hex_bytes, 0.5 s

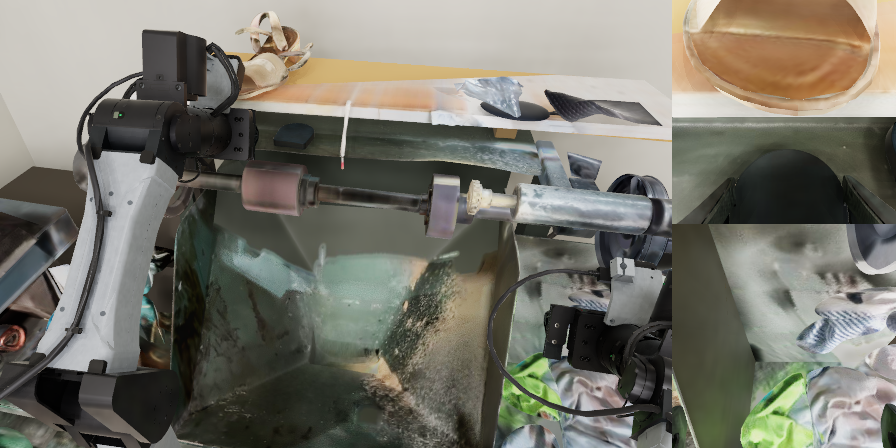R 341 463 370, 14 56 82, 98 1 -17, 98. L -147 296 590, 15 45 88, 99 -1 -16, 53. Camera 776, 0 62 78, 100 -1 0

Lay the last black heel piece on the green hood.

8008008008008008000008067E68EA8067AE7FF86C
